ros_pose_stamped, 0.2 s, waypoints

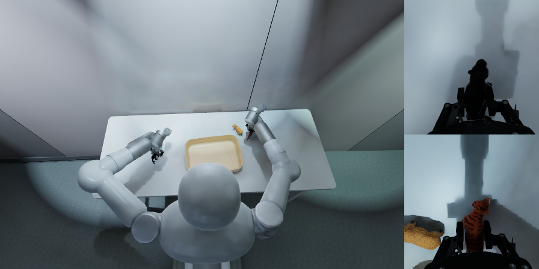R 603 -333 89, 22 -23 -95, -57 -82 7, 26. L 455 294 96, 14 24 -96, -43 -86 -28, 27. Camera -94 16 1294, 49 -1 -87, -4 -100 -1
right_pose: {position: {x: 0.6032, y: -0.3332, z: 0.0890}, orientation: {x: 0.944, y: -0.289, z: 0.140, w: 0.077}}
right_gripper: {position: 0.0256}
left_pose: {position: {x: 0.4549, y: 0.2945, z: 0.0962}, orientation: {x: -0.964, y: 0.228, z: -0.043, w: 0.133}}
left_gripper: {position: 0.0267}

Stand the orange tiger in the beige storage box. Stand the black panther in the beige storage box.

right_pose: {position: {x: 0.6048, y: -0.3675, z: 0.1158}, orientation: {x: 0.949, y: -0.259, z: 0.179, w: 0.018}}
right_gripper: {position: 0.0000}
left_pose: {position: {x: 0.4652, y: 0.2992, z: 0.1216}, orientation: {x: -0.946, y: 0.304, z: -0.066, w: 0.094}}
left_gripper: {position: 0.0000}
